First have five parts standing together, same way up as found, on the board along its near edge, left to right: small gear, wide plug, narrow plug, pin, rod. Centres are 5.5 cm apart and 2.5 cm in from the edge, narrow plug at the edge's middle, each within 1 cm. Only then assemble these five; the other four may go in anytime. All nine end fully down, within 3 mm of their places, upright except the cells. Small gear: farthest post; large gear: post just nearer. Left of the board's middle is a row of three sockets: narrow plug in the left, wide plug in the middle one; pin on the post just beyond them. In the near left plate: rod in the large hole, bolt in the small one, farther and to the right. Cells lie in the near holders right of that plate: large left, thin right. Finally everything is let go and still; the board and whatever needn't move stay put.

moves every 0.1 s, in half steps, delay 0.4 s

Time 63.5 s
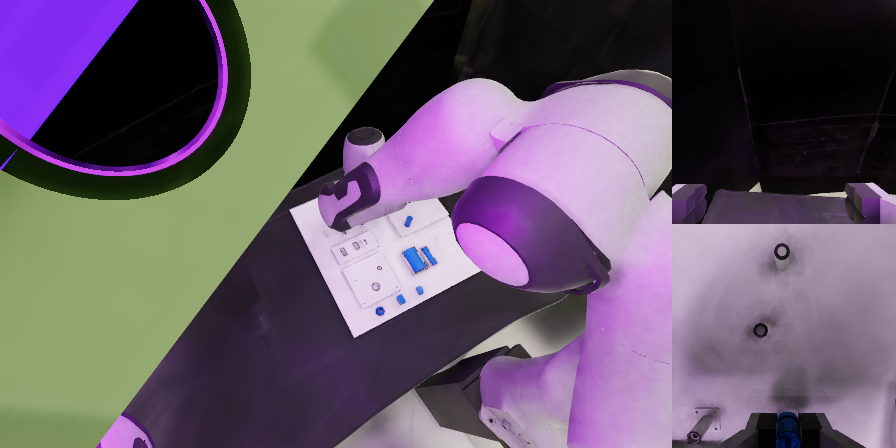C563 R517694355505599487590501544012e552556290 L423581282451553570583503556078e509541156

R640478359
R638488358
R634498362
R630504364
R609526382
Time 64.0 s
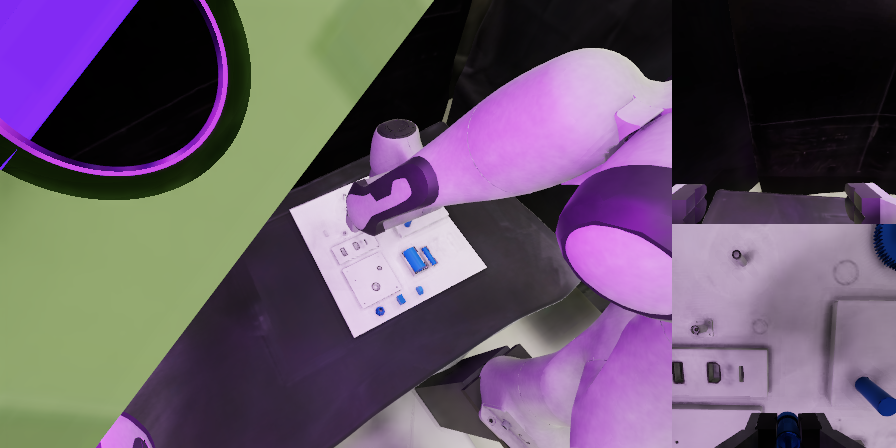C563 R535682341506599486589501545012e566544281 L423581282451553570583503556078e509541156

R591544399
R560560434
R537570464
R519568488
R512568500500496493490
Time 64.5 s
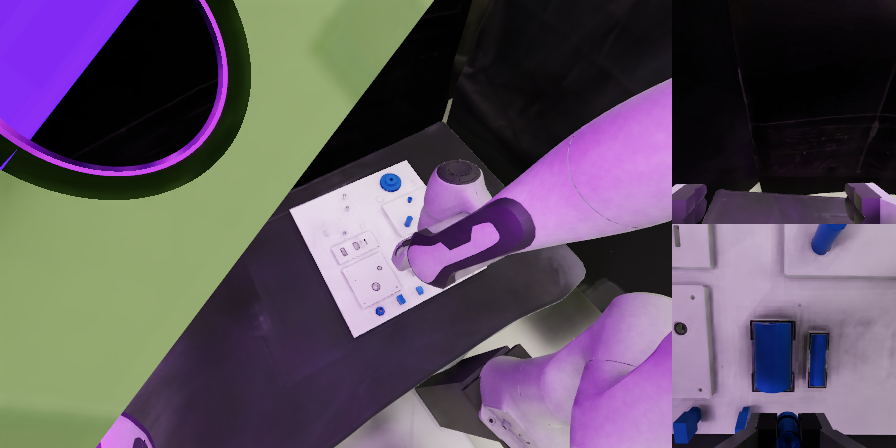C563 R558685319506599486590500544012e579538274 L423581282451553570583503556078e509541156

R510562504500496493490
R506554509500496493490
R504546509499498494490
R501540510
R499532509
